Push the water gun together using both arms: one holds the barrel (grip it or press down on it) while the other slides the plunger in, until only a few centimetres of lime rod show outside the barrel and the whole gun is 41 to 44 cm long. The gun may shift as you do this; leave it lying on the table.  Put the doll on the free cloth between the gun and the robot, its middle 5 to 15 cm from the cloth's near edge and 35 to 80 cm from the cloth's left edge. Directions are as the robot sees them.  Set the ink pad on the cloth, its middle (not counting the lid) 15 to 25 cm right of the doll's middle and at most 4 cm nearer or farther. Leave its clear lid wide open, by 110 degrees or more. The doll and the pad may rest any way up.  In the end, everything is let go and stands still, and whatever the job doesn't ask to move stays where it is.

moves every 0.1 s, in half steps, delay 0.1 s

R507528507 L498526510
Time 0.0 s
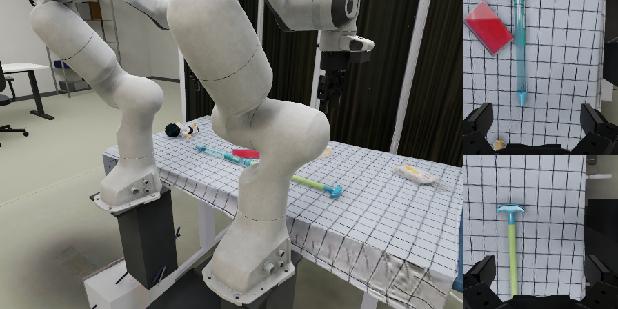C522 R573553460501600498439500421085e497469369 L478552540501600499438500422085e401470449

R513556515 L496550520
R522584521 L496576528
R518580516 L493572525
R519588518 L490580531
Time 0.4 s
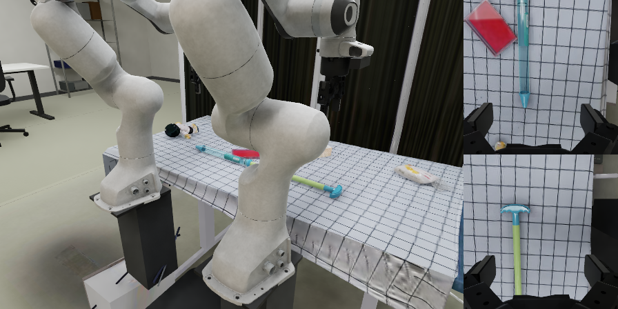C522 R574558462503600500439502421085e499468371 L478556542502600500438502421085e402469451

R523590520 L488584535
R526596523498500504500 L488590540498500504500
R522578515 L487574533
R522582515 L485576535
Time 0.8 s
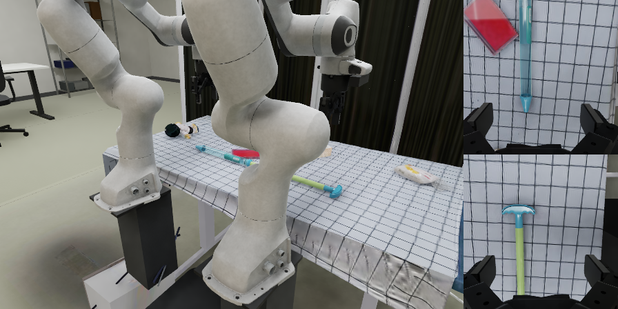C522 R577569465502600500439501421085e504465378 L478567545503600500439501421085e406466456

R525586515 L485580537
R527596518 L485588540
R522580512 L484574533
R522586512 L484578533500502506500
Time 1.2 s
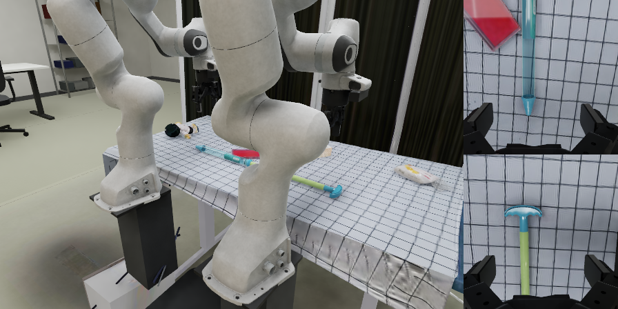C522 R579580468502600500439501421085e511462386 L478576549503600499439501420085e411463462

R525588515498498504500 L485582535500502506500
R529592517 L485584537
R525580513 L484574530
R523574511 L483570529500502506500
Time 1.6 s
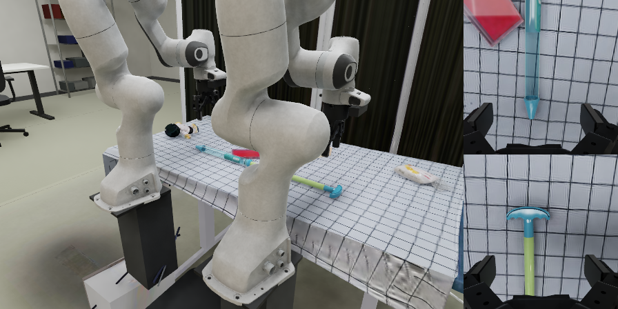C522 R582591470501600501439501421085e519461395 L477586553502600499440501420085e417462470

R522564512 L486562526
R522554512 L486554526
R521548511 L486548523
R519544510 L488542522
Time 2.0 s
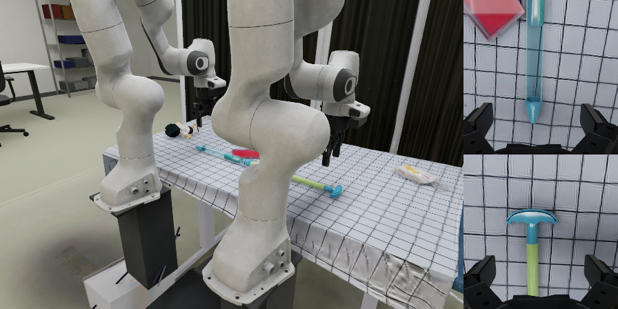C522 R584599472501600500439501421085e526461403 L477593555502600499440500420085e422461477

R518538508 L488536519
R517534507 L488532519
R515532505 L490530519
R515532505 L490528519
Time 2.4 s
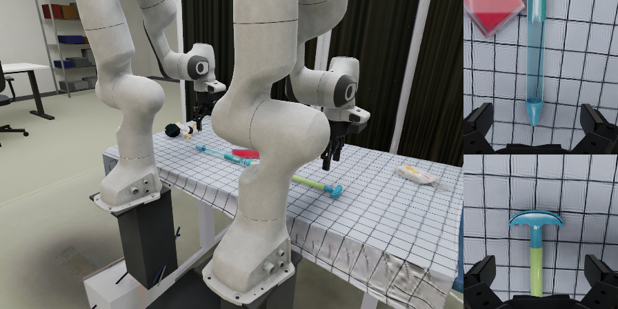C522 R585603473501600500439500421085e529462407 L476597556502600499440500420085e425461481

R515532505 L490528519
R514526504 L490524519
R513522502 L491520517
R511516501 L492516515
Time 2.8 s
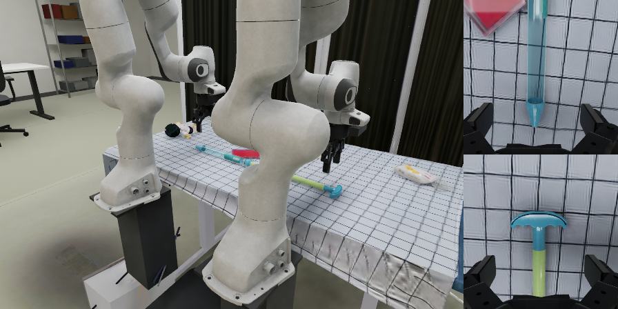C522 R585605474501600500439500421085e531463410 L476599557501600499440500420085e426461483

R510514499 L491514514
R509512498 L491512514
R509512498 L491512514
R507512499 L492512512
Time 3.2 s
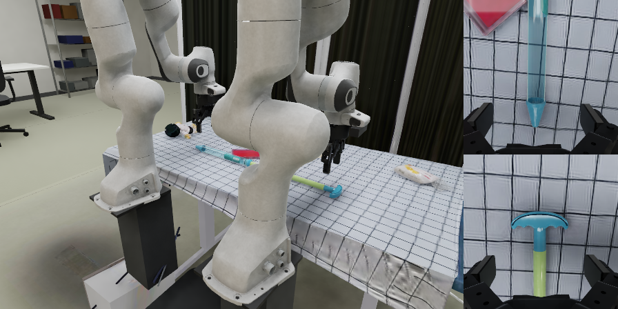C522 R586606474501600500439500421085e532463410 L476600558501600499440500420085e427461484

R506510500 L495510510
R504506502 L498506504
hold
hold
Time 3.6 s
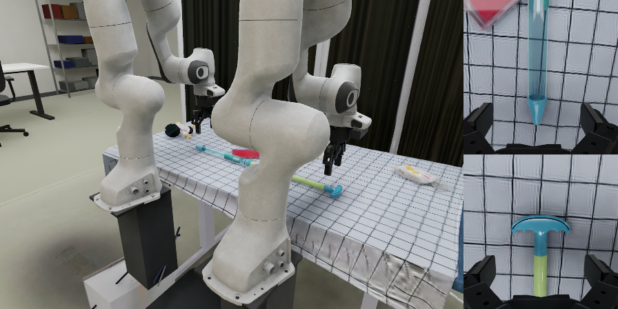C522 R587607474500600499440499420085e533463412 L475601559500600499439499421085e428461486

L501496499
R497496500 L500496497
R496498498 L500496497
R496498498 L500496497
R496498498 L500496497
R496498498 L500496497
R496498498 L500496497
R496498498 L500496497
R496498498 L500496497
R496498498 L500496497
R496498498 L500496497
R496498498 L500496497
R497498500 L500496497
R499496499 L500496497
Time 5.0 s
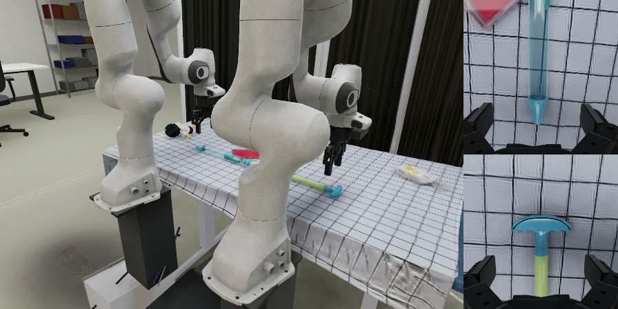C522 R587608474500600499439499420085e533464412 L475601560500600499439499421085e428461486

R499496499 L499498496
R499496499 L499500496
L497502494
L497502494
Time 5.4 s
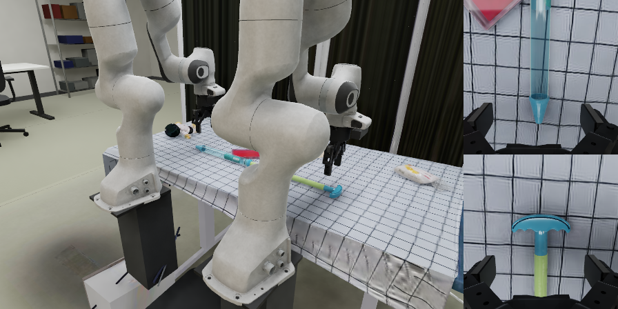C522 R587607474500600500440500420085e533463412 L475601560500600500439500421085e428461486

L499502496
hold
hold
hold
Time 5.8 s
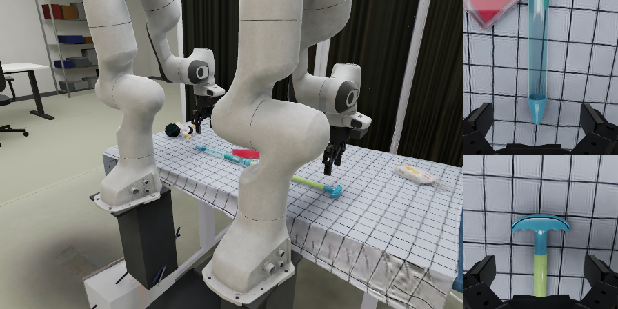C522 R586607474500600500440500420085e533463412 L475601559500600499439499421085e428461486

hold
R500522500500500500481 L501530499500500500481
R499544499500500500481 L501558499500500500481
R499560499500500500483 L503582500500500500481
R499560499 L503582503
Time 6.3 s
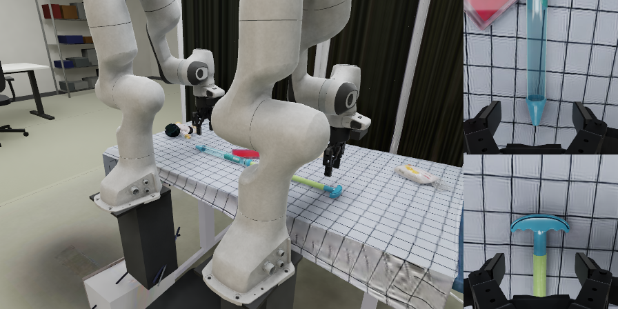C522 R586608474500600500439501420067e533464412 L474603558500600500439500421068e429462487

R501562501 L505584506
R505556506 L509578510
R507552507 L512570511
R507546507 L514564512
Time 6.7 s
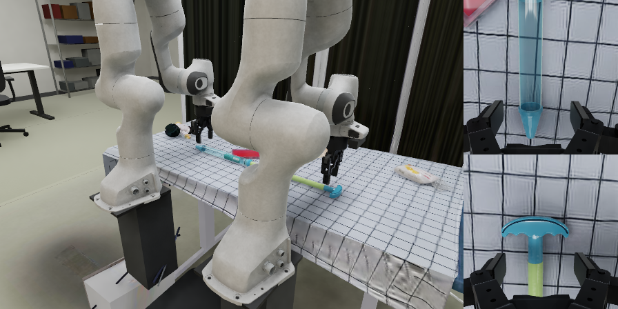C522 R585615473500600500439500420066e537465416 L473612558500600500439500421066e434463493

R508540509 L514556512
R508536509 L515548514
R509532510 L513544515
R509530510 L515542516
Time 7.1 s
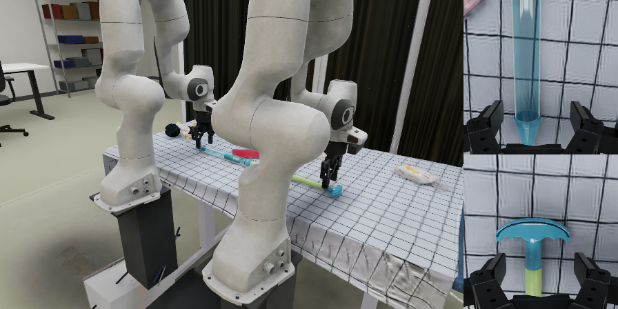C522 R585619472500600500439500420066e539466419 L473617557499600500439500421066e437464498

R511530512 L513542515
R511530512 L512544516
R511528512 L512538516
R511524512 L512534516
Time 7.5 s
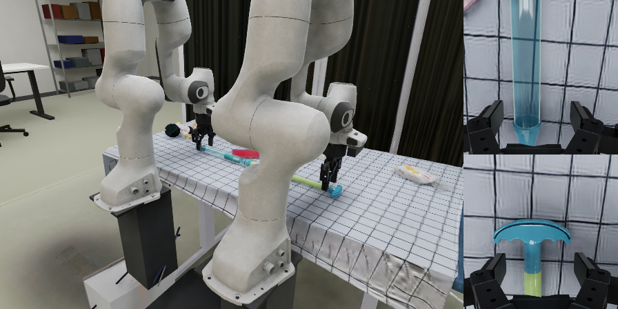C522 R585620472500600500439500421066e540467421 L473619557499600500439500421066e439465500

R511520512 L512528516
R511518512 L512524516
R511516512 L512522516
R509516510 L511522515
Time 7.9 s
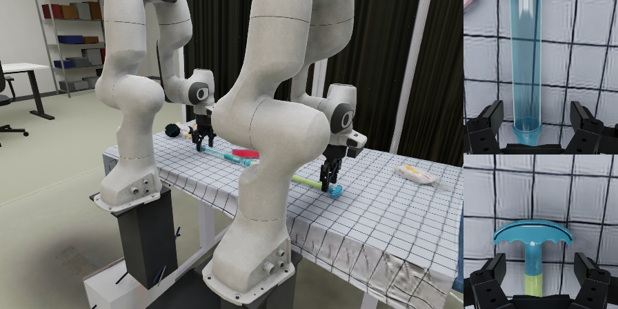C522 R585621472500600500439500420066e541468422 L474620557499600500439500421066e440466501

R507514507 L508524512
R504510502 L504522507
R503504500 L501516501
L500508500
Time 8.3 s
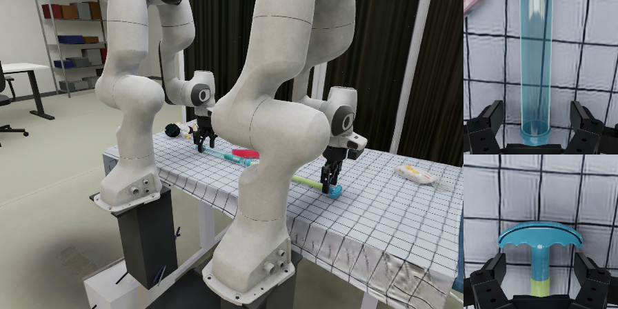C522 R586624474500600500439500420066e543469424 L475623559500600500439500421066e442467504

R499494499
R499492499 L501494499
R497492497 L500490497
R497492497 L499492499
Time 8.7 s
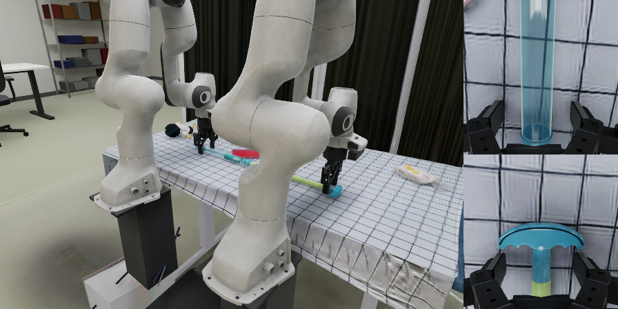C522 R587624474500600500440500420066e544470424 L475624559500600499439499421066e444468506

R497492497 L499492499
R497492497 L497492497
R497492497 L497492497
R497494497 L497492497
R496496496 L497492497
R495498494 L497494497
R495500494 L496496496
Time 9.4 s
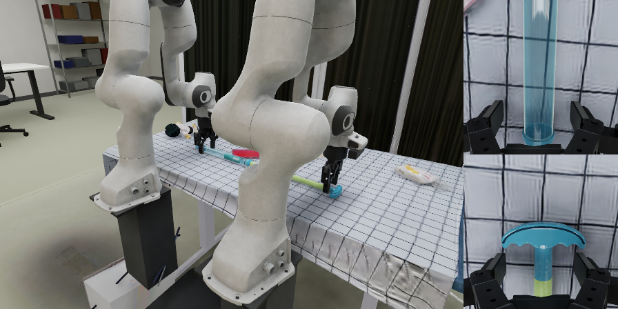C522 R587623474500600500440500420066e543469424 L475624560500600500439500421066e444468505

R497500497 L495498494
L495500494
L496500496
hold
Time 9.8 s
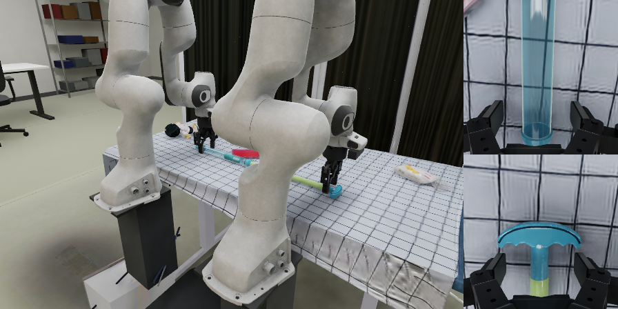C522 R586623473500600500440500420066e543469424 L475623559500600500439500421066e443468505

hold
hold
hold
R500500500500500500460 L499500501500500500460
R500500500500500500460 L500500500500500500460
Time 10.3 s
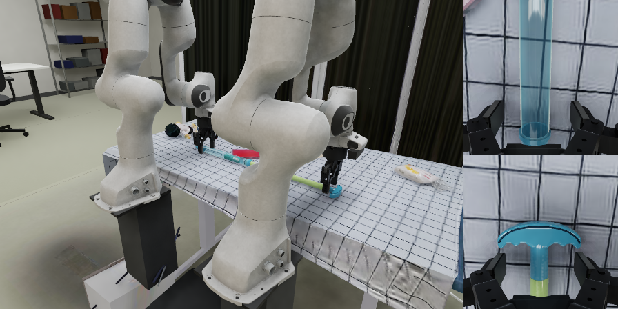C522 R586623473500600500440500420065e543469424 L475623559500600499439500421066e443468505

R500500500500500500460 L500500500500500500460
R500500500500500500460 L500500500500500500460
R500500500500500500466 L500500500500500500465
R500500500500500500478 L500500500500500500473
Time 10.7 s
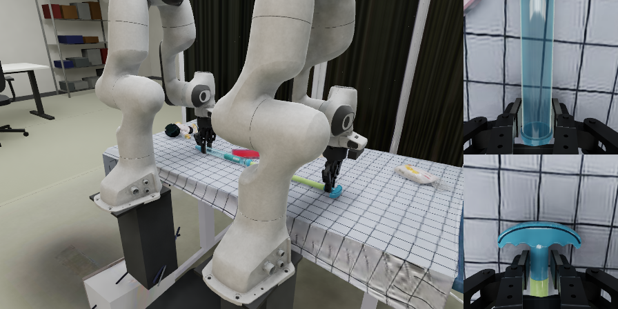C522 R586623473500600500440500420020e543469424 L475623559500600500439500421027e443468504

R500502500500500500482 L500500500500500500473
R500502500500500500482 L500500500500500500473
R500502500500500500482
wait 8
R476502519
R453502537
R437502549
R422502560
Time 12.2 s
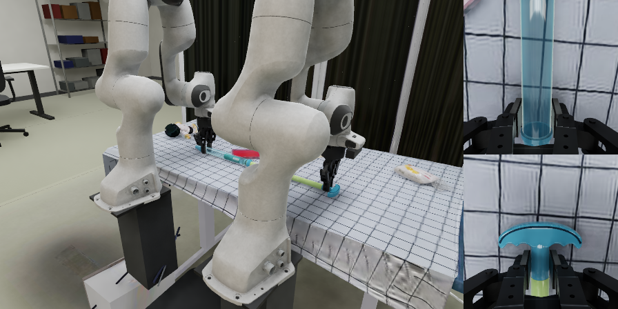C522 R584623476500600500440500420019e542469424 L475623559500600499439500421027e443468504

R416502562
R423502558
R426502558
R429502559
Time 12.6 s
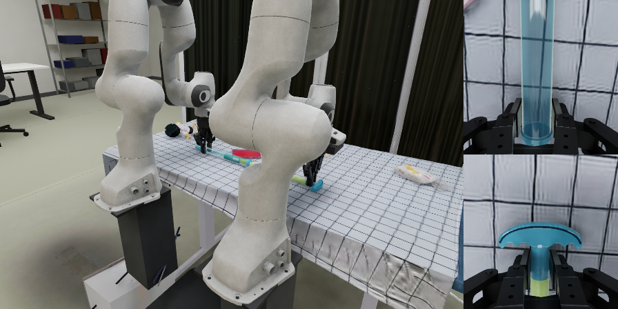C522 R571623484499600501440500420019e538469427 L475623559500600499439500421027e443468504

R435502559
R433504560
R430506563
R434508562
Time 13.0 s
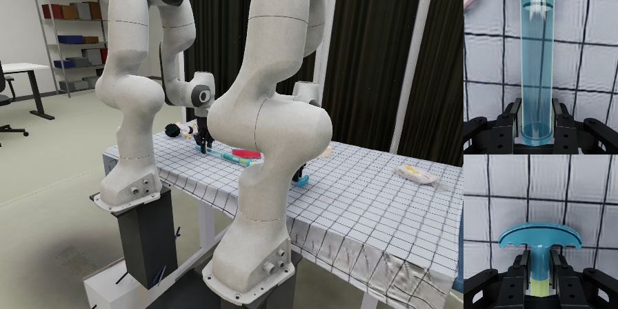C522 R561622492499600501439501421019e535469429 L475623559500600499439500421027e443468504

R431510564
R433510563
R437512559
R455512546
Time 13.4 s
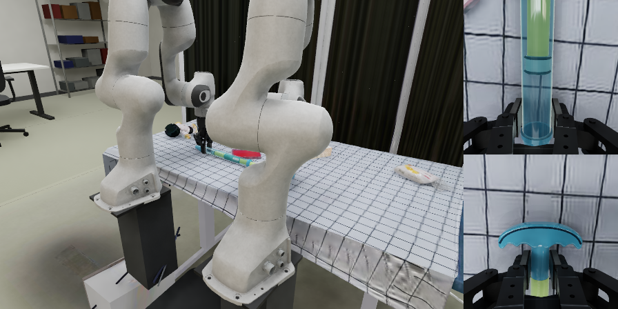C522 R550622500499600501439500421019e532470432 L475623559500600499439500421027e443468504

R464512541
R471512534
R473512533
R474512531
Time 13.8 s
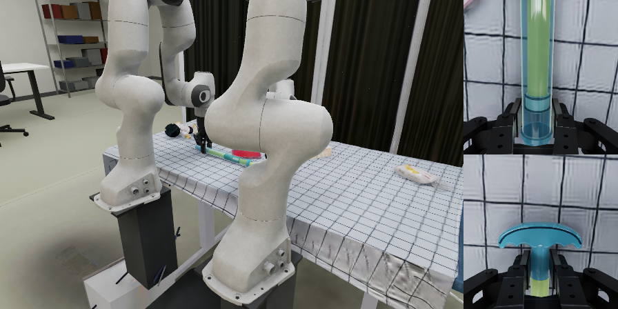C522 R544622505499600501439500421019e530471434 L475623559500600499439500421027e443468504

R476512527
R479510524
R482510522
R483510520
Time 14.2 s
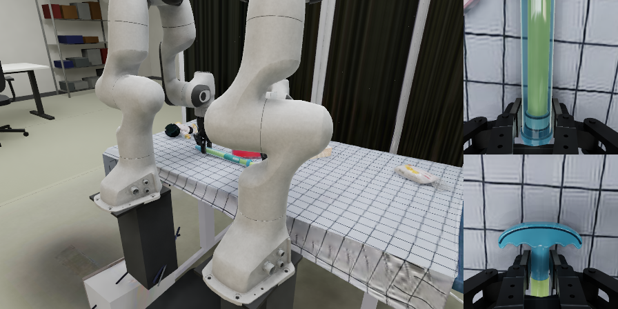C522 R540622508498600501439500421019e529471436 L475623559500600499439500421027e443468504

R483510520
R485512519
R489512515
R494512514
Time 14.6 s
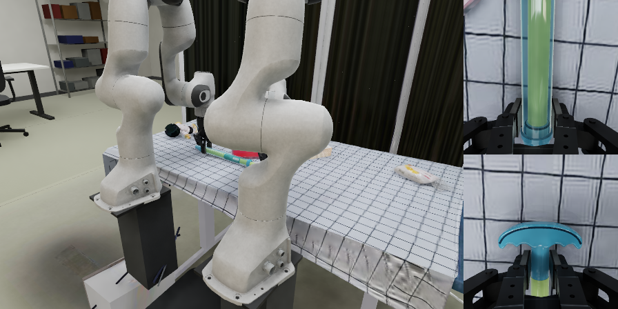C522 R538622510498600501439500421019e529472436 L475623559500600499439500421027e443468504

R497510511
R498510510
R498510507
R498510507
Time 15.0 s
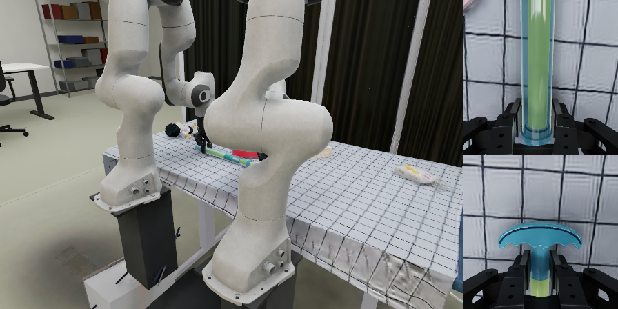C522 R538622510499600501439500421019e529472437 L475623559500600499439500421027e443468504

R498510507
R500508506
R501506501
R501504499
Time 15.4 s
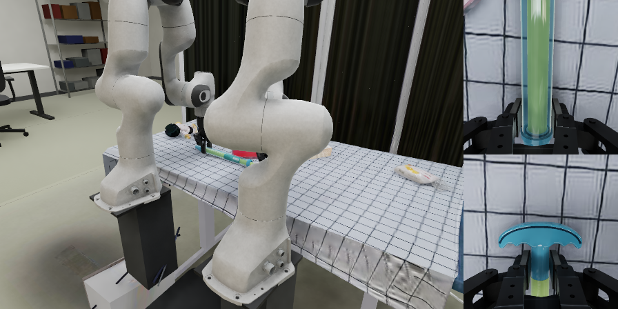C522 R537623511500600500439500420019e529473438 L475623559500600499439500421027e443468504

R503504497
R503504497
R503504497
R503504497500500500540 L501500501500500500540
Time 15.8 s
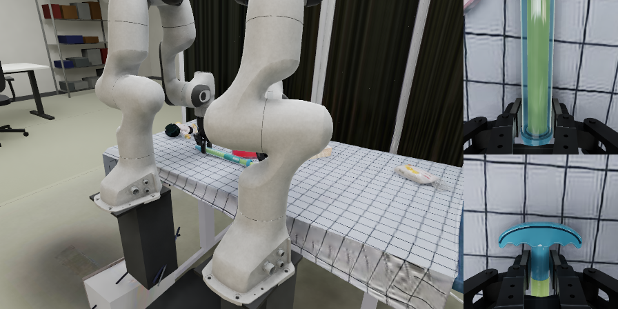C522 R537623511500600500439500420019e529473438 L475623559500600499439500421027e443468504

R503504497500500500540 L501500501500500500540
R503504497500500500540 L501500501500500500540
R503500500501502501540 L500502500500500500540
R503494506503502500540 L499502496499500501538
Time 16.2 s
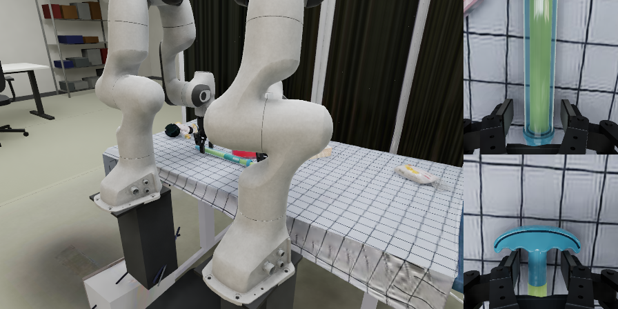C522 R537624510500600499440499420047e529473439 L475623560500600500439500421054e443468504

R502488509504502502532 L499504496499500501525
R501488507504502502520 L499504496499500501513
R500490506503502500508 L499504496
R500492500 L499504496
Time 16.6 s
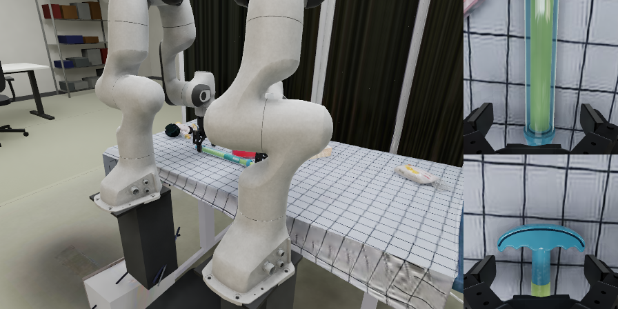C522 R538624511500600499440500420085e529474439 L475623560500600500439500421085e443468504

R499492499 L499504496
R499494496 L496504496
R499494496 L496504496
R499496496 L496504496
R497496494 L496504498
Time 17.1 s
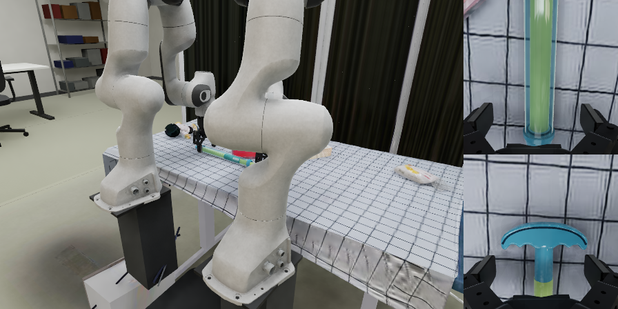C522 R538623512500600500439500420085e529473439 L475623559500600500439500421085e443468504

R497498494
R496452493 L499456501
R497406494 L499410501
R508364485 L496366514
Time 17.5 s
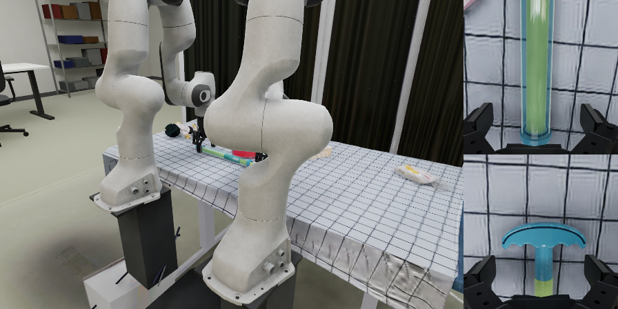C522 R538621512500600500438500421085e528472436 L475622558499600498440498420085e442467503

R515340475 L494332527
R516376472 L492362524506502497500
R531414456 L484398530506492497500
R541450444499494501500 L477438534504482499500
